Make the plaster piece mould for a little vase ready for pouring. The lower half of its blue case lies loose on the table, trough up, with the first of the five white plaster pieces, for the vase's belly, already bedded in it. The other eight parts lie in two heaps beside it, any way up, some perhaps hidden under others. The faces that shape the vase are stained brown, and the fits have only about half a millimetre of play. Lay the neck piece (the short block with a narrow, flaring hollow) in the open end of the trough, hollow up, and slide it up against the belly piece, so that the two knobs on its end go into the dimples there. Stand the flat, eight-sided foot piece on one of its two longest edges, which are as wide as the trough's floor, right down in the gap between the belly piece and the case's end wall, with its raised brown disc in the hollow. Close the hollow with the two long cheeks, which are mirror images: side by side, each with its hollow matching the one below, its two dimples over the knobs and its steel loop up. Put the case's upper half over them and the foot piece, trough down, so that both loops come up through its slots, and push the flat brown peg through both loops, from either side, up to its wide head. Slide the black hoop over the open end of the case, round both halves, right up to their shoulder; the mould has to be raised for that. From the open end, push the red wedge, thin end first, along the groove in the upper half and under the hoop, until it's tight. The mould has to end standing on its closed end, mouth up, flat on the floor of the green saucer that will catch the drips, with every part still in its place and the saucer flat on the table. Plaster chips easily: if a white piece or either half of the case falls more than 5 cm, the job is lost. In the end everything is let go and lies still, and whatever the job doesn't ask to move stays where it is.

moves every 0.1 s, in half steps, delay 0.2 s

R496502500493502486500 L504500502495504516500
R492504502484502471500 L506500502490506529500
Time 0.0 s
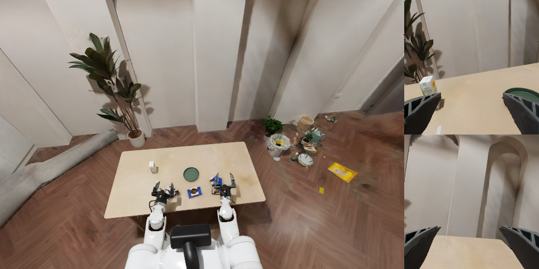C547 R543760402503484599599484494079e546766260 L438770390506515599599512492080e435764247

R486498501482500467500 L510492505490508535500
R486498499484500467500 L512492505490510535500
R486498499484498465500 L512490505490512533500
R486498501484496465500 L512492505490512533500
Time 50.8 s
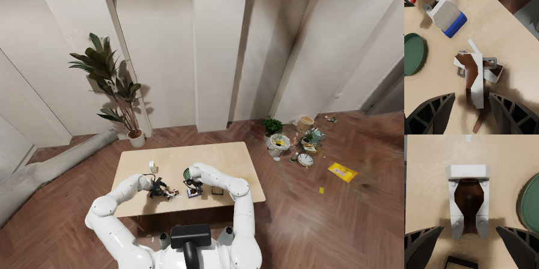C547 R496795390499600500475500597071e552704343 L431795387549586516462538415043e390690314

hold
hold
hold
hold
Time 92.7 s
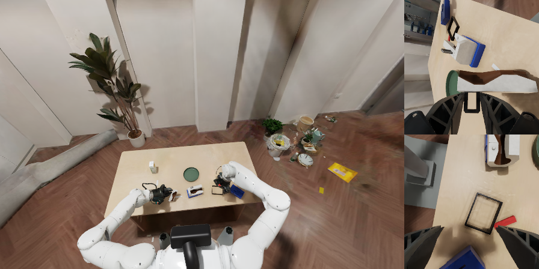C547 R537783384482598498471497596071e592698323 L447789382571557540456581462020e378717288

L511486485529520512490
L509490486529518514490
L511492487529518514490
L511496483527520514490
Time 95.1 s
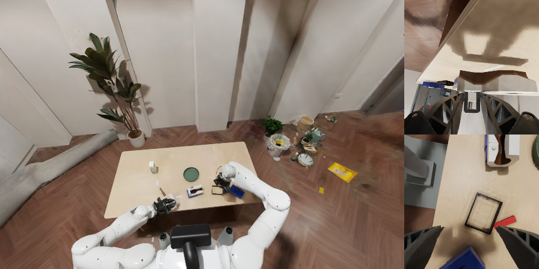C547 R537783384482598498471497596071e592698323 L454797367569551551437506578020e376716281

L502504496506504502490
hold
hold
hold
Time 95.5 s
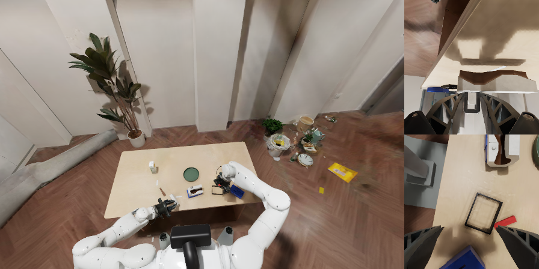C547 R537783384482598498471497596071e592698323 L455798366569550552440500580020e376717280

hold
L502504502
L500510504500500502490
L498514504
L498510502
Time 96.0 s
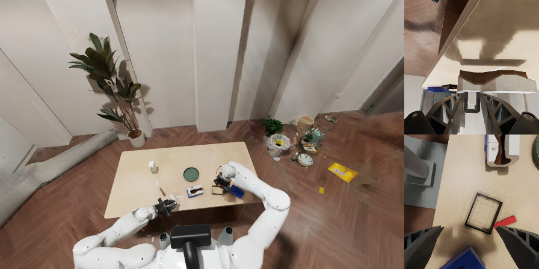C547 R537783384482598498471497596071e592698323 L455799366570549552440500580020e376718281

L498510502
L498514502
L498512500
L500510498
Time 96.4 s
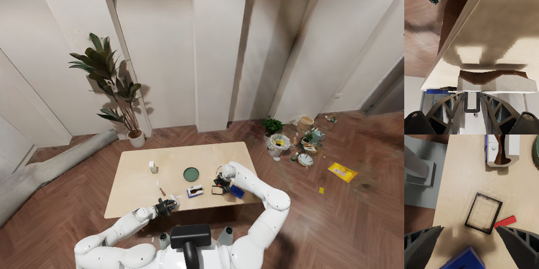C547 R537783384482598498471497596071e592698323 L455801367569550552440500580020e377719281

L500510498
L500508498
L498506498
L498506498
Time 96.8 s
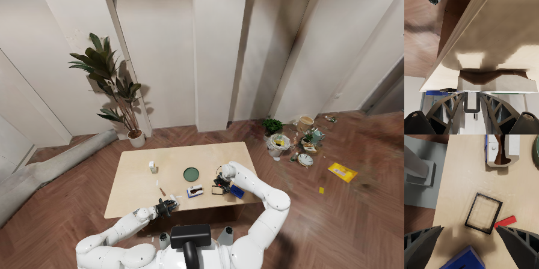C547 R537783384482598498471497596071e592698323 L455802367569550552440500580020e377720282

L498506498
L498506498
L498506498
L498504498
L500500500
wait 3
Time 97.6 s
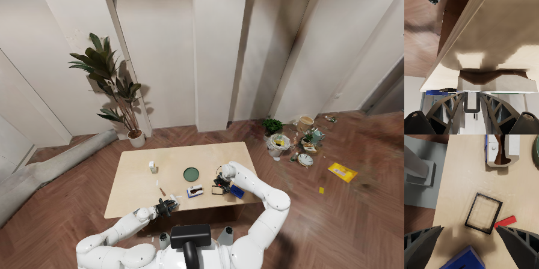C547 R537783384482598498471497596071e592698323 L455802367569550552440500580020e377720282

hold
L500500500500500500514
L500500500500500500512
L500500500500500498510
hold
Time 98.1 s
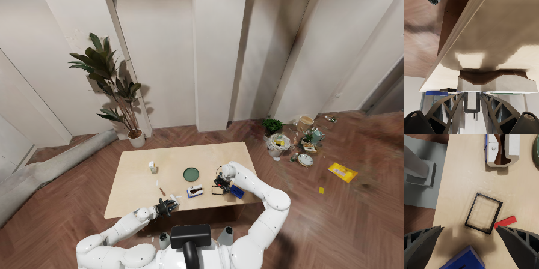C547 R537783384482598498471497596071e592698323 L455802367569550552440500580030e377720282

hold
hold
L481486485
L460472472498498500500
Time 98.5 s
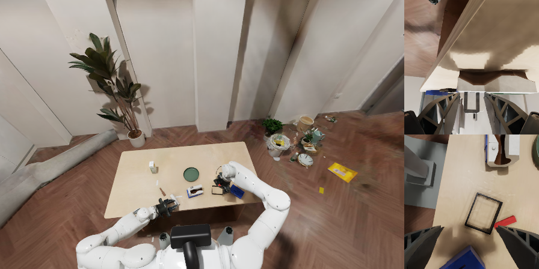C547 R537783384482598498471497596071e592698323 L455802367569550552440500580030e377718281

L451472477484492501500
L457472487472486498500
L466472504470484496500
L471478510470482498500
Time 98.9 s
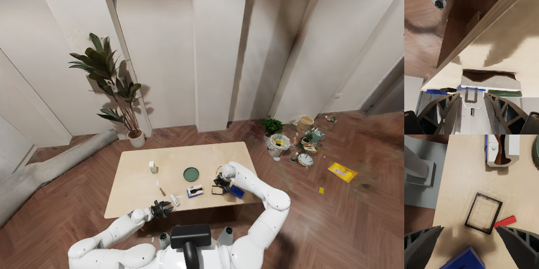C547 R537783384482598498471497596071e592698323 L446798362566557549434512574030e374712277

R474502496500498500463 L477480513470482498500
R448504491500494502463 L477480513470482500500
R429506484498490502477 L479482513474482500500
R425506484498490502495 L481482513480484501500
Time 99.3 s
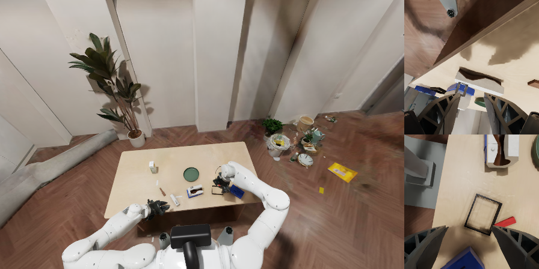C547 R533783383482598498470496595039e590698325 L441796363561567543426528562030e373709275

R427506486498490502500 L483484509482486501500
R427506484498490502500 L483484511484486501500
R425506486498490502500 L483486511482484501500
R427506486498490502500 L481486511482484501500
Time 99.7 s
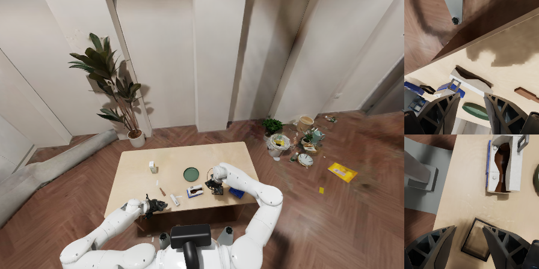C547 R519784380481598495464498593035e584699330 L437794364556573539420536548030e373708276

R427506486498492502500 L483486511484486501500
R425508486498492502500 L481486513484484501500
R427508486498490502500e457522521 L481488511484484503500
R427506484498490502500e455524519 L481488511484484503500
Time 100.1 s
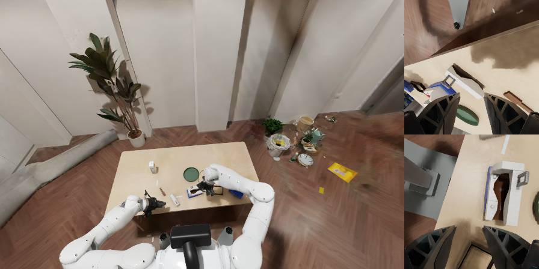C547 R505785377481598493459498591035e576701335 L434792364551579534415542532030e373707276

R425508482498490502500 L483486511484482503500
R427508484498490502500 L483486513484482503500
R427506486498492502500 L483486513484482503500
R425506486498492502500 L481486513484482503500
